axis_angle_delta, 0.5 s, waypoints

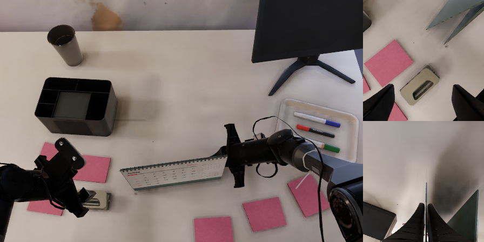R 283 -81 51, 15 62 -77, -95 -13 -29, 2. L 182 245 163, 25 -27 -93, -72 -69 1, 66. Camera 4 -4 849, 44 2 -90, 0 -100 -2

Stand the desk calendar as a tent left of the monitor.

right position: 12.6 -1.9 1.0; rotation: 0.17 0.37 -0.91 12.9; gripper: 0.0
left position: 0.8 0.3 0.4; rotation: 0.26 -0.93 0.27 2.1; gripper: 6.6
